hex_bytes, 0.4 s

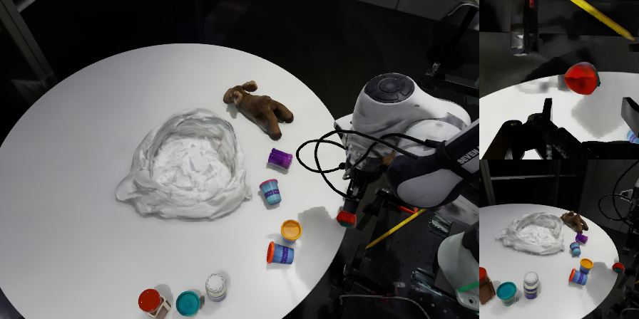R 264 749 390, 11 99 -3, -44 2 -90, 74. Camera 866, 0 84 55, 100 0 0

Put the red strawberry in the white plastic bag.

7F88238F07EC8107E327C
